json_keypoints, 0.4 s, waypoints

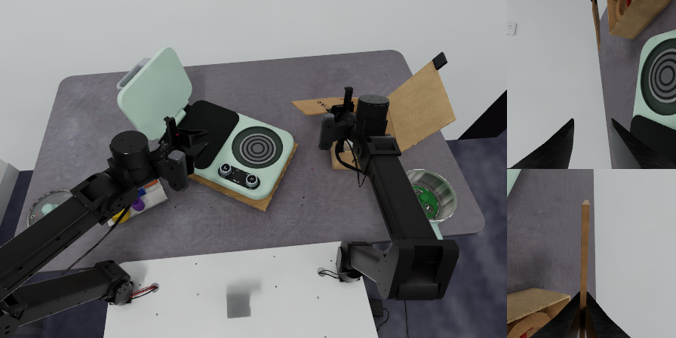R 376 -291 233, 86 21 -47, 49 -5 87, 4. L 269 41 300, 61 -75 -26, -32 6 -95, 30. Camera -146 -44 865, 50 -3 -87, -9 -100 -1
{"right": {"points": [272.4, -315.8, 288.5, 369.8, -290.2, 222.1, 381.4, -291.5, 242.9]}, "left": {"points": [195.5, 131.0, 330.8, 261.2, 42.9, 276.4, 277.0, 39.8, 323.4]}}

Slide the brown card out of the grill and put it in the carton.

{"right": {"points": [336.7, -421.1, 258.6, 425.0, -431.2, 177.4, 437.1, -432.7, 193.3]}, "left": {"points": [195.6, 131.1, 330.5, 261.3, 43.1, 276.0, 277.2, 39.9, 323.3]}}
